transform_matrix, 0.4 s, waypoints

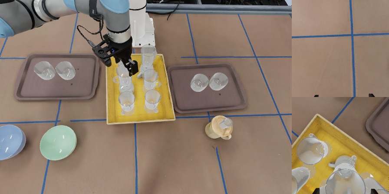R 441 -48 220, 0 0 -100, -77 -64 0, 88. L 464 844 211, 0 2 -100, -5 -100 -2, 88. Camera 852 -8 809, -42 7 -91, 5 100 5
right matrix: 0.636 -0.772 0.003 0.441 -0.772 -0.636 0.001 -0.048 0.001 -0.003 -1.000 0.220; gripper: 0.088
left matrix: 0.999 -0.053 0.001 0.464 -0.053 -0.998 0.023 0.844 0.000 -0.023 -1.000 0.211; gripper: 0.088

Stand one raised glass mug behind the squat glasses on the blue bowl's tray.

right matrix: 0.636 -0.772 0.001 0.441 -0.772 -0.636 -0.002 -0.049 0.002 0.001 -1.000 0.187
